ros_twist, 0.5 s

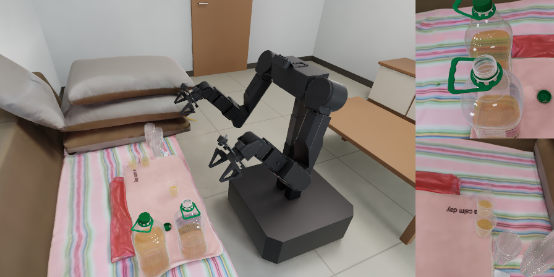R 610 -269 380, 85 -8 -51, 1 -99 16, 99. L 616 271 380, 84 9 -53, 1 -99 -15, 99. Base. Camera 901 929 1018, -29 -77 -56, -94 35 0

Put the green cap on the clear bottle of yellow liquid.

right_twist: {linear: {x: 0.000, y: 0.000, z: 0.000}, angular: {x: 0.00, y: 0.00, z: 0.00}}
right_gripper: {position: 0.099}
left_twist: {linear: {x: 0.000, y: 0.000, z: 0.000}, angular: {x: 0.00, y: 0.00, z: 0.00}}
left_gripper: {position: 0.100}
cmd_vel: {linear: {x: 0.048, y: 0.010}, angular: {z: 0.003}}
